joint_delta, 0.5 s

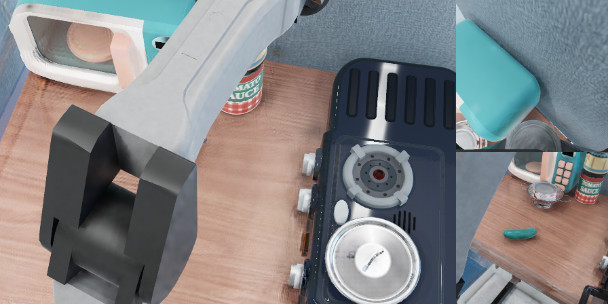R joints -16 124 121 -60 -38 -52, 497 -63 147, 51 49 -70, 70 -71 2, 62. Camera -11 -161 793, 47 10 -88, 21 -98 0

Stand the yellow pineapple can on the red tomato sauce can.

R500500484509498501460
